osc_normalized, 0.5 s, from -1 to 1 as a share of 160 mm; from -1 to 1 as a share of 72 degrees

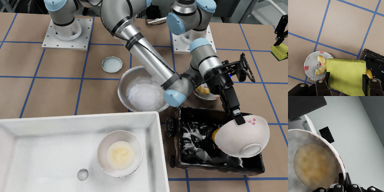R 671 320 326, 98 19 7, 1 -40 92, 6. L 435 506 366, 0 0 -100, 94 35 0, 47. Camera 870 18 798, -50 6 -86, 1 100 6

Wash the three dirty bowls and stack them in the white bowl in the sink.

[0.225, -0.054, -0.055, 0.020, 0.242, 0.062, 1.00, 0.000, 0.000, 0.000, 0.000, 0.000, 0.000, 0.84]
